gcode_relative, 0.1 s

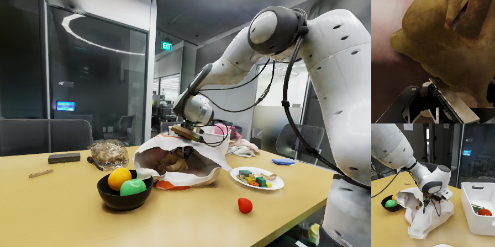R 629 -130 36, 22 22 -95, 87 40 29, 52. Camera 94 477 339, 62 -77 -13, -77 -63 8

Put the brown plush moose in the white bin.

G91 G1 X-1.1 Y-0.7 Z3.5 A0.0 B0.0 C0.0 S12.7
